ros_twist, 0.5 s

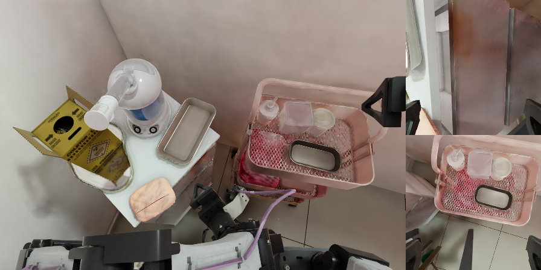R 272 -350 509, 44 2 -90, 2 -100 -1, 90. L 158 -35 202, 68 36 -63, -43 -51 -75, 90. Camera 83 -38 812, 40 3 -92, 3 -100 -2

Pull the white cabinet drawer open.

right_twist: {linear: {x: 0.000, y: 0.000, z: 0.000}, angular: {x: 0.00, y: 0.00, z: 0.00}}
right_gripper: {position: 0.090}
left_twist: {linear: {x: 0.020, y: 0.012, z: -0.063}, angular: {x: 0.17, y: -0.04, z: 0.10}}
left_gripper: {position: 0.090}
